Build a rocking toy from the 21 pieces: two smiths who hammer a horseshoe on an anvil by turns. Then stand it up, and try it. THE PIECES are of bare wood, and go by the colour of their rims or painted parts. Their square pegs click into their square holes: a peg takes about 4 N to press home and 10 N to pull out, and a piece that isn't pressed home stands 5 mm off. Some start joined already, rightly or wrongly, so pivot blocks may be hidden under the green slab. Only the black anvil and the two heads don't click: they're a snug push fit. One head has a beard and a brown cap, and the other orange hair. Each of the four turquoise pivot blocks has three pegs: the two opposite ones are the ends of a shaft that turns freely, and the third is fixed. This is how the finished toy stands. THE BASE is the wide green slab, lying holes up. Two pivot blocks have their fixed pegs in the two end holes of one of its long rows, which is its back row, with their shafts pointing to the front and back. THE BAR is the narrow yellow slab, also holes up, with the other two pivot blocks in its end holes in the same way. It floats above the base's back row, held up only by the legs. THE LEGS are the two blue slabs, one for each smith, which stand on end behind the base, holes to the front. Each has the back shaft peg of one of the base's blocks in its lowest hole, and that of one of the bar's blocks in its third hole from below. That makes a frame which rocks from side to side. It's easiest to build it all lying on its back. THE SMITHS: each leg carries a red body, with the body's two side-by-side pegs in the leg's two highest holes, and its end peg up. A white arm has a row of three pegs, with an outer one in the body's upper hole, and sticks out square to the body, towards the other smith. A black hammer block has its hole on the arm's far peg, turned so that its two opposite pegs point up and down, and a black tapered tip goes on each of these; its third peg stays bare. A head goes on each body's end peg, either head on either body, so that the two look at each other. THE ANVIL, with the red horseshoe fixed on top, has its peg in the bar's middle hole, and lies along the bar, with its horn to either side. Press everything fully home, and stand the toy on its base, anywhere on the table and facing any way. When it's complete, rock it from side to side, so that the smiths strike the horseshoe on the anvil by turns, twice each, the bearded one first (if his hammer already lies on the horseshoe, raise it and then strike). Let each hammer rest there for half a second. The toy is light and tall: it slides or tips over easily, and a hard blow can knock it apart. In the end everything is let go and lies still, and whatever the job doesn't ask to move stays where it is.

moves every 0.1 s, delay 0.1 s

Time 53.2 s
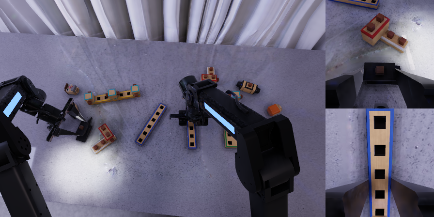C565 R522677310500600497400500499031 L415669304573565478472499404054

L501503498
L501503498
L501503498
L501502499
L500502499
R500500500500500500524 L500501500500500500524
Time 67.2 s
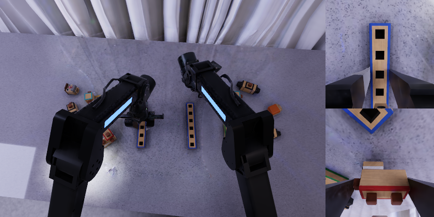C565 R537669347535587534429502570074 L473675308500598479400500503031

R499508498
R499507498
R500506498
R499506498
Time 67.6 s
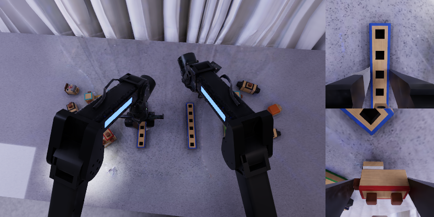C565 R537670347536587533429502570074 L473675308500598479400500503031

R499505498
R499504498
R499502499
hold
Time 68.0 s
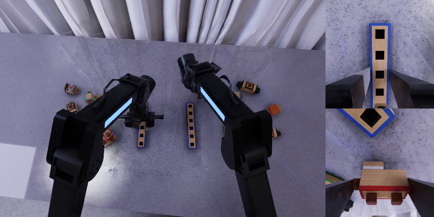C565 R537671346535588532429503570074 L473675308500598478400500503031

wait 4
R501499500500500500514 L500500500500500500524
R501499501500500500511 L500500501500500500524
R501499501500500500508 L500499501500500500516
hold
